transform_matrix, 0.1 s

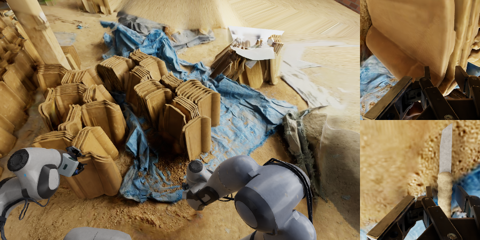R 318 -66 16, 0 0 -100, 5 100 0, 39. L 340 502 327, 46 -2 -89, 83 37 42, 41. Camera -52 -12 1113, 66 4 -75, 4 -100 -1
right matrix: -0.999 0.053 0.001 0.318 0.053 0.999 -0.005 -0.066 -0.001 -0.005 -1.000 0.016; gripper: 0.039
left matrix: -0.321 0.827 0.462 0.340 0.929 0.371 -0.017 0.502 -0.185 0.423 -0.887 0.327; gripper: 0.041

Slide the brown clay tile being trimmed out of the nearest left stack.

right matrix: -0.999 0.053 0.000 0.318 0.053 0.999 -0.005 -0.066 -0.001 -0.005 -1.000 0.016; gripper: 0.040
left matrix: -0.321 0.826 0.463 0.337 0.929 0.371 -0.018 0.502 -0.186 0.424 -0.886 0.327; gripper: 0.040
